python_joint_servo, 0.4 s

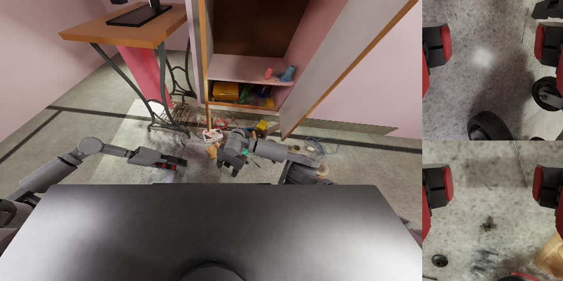R joints 141 -102 11 56 50 -84 101, 435 -115 48, -3 0 -100, 56 83 -1, 106. L joints -89 -49 115 -109 -73 65 -23, 426 223 158, 6 -69 -73, -6 -73 68, 106. Torso joints 10. Base. Camera 139 1 931, 54 0 -84, 0 -100 0
right.servo_j([2.466, -1.785, 0.183, 0.983, 0.873, -1.469, 1.758])
right.gripper.move(0.106)
left.servo_j([-1.553, -0.863, 2.013, -1.904, -1.275, 1.129, -0.402])
left.gripper.move(0.106)
torso.move(0.010)
base.move(0.000, 0.000, 0.000)

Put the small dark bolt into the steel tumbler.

right.servo_j([2.448, -1.769, 0.159, 1.040, 0.809, -1.491, 2.049])
